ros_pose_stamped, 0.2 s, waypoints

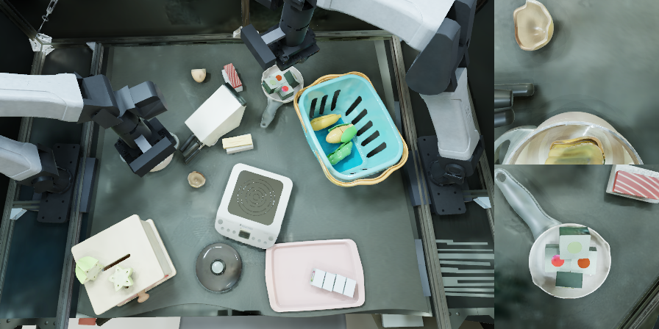R 283 -124 137, 3 7 -100, 85 52 6, 46. L 82 250 40, -22 -19 -96, -63 77 -1, 64. Camera -184 0 768, 28 1 -96, -2 -100 -1
right_pose: {position: {x: 0.2830, y: -0.1244, z: 0.1370}, orientation: {x: -0.489, y: -0.871, z: -0.037, w: 0.003}}
right_gripper: {position: 0.0462}
left_pose: {position: {x: 0.0825, y: 0.2495, z: 0.0402}, orientation: {x: 0.332, y: -0.932, z: 0.056, w: 0.135}}
left_gripper: {position: 0.0641}

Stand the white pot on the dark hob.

right_pose: {position: {x: 0.2829, y: -0.1245, z: 0.1372}, orientation: {x: -0.489, y: -0.871, z: -0.037, w: 0.003}}
right_gripper: {position: 0.0470}
left_pose: {position: {x: 0.0823, y: 0.2504, z: 0.0590}, orientation: {x: 0.332, y: -0.932, z: 0.054, w: 0.135}}
left_gripper: {position: 0.0640}
